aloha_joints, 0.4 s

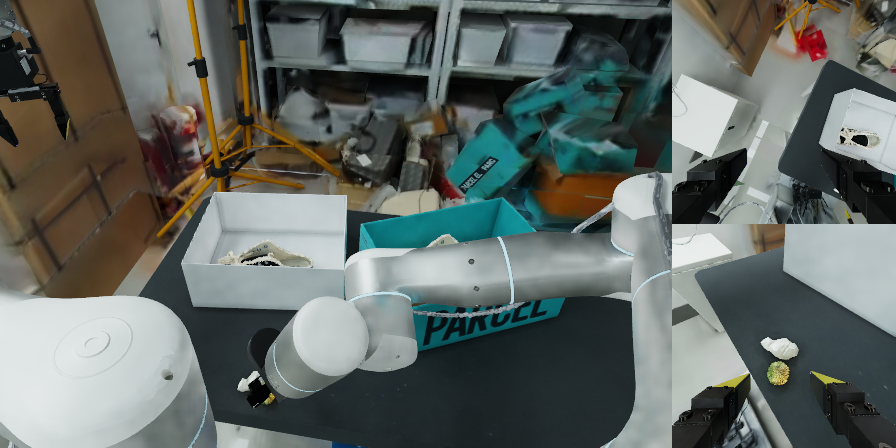R joints -73 20 -35 113 -126 33 144, 490 213 61, 27 39 -88, 82 -58 0, 64. L joints 91 85 -39 61 108 -35 -89, 714 721 425, 1 -3 -100, 46 -89 3, 84. Camera 64 5 830, 77 15 -63, 19 -98 0
[1.582, 1.475, -0.682, 1.073, 1.883, -0.605, -1.550, 1.00, -1.274, 0.344, -0.610, 1.980, -2.206, 0.583, 2.508, 0.76]

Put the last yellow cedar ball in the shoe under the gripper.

[1.582, 1.475, -0.682, 1.073, 1.883, -0.605, -1.550, 1.00, -1.272, 0.264, -0.679, 1.909, -2.214, 0.651, 2.557, 0.57]
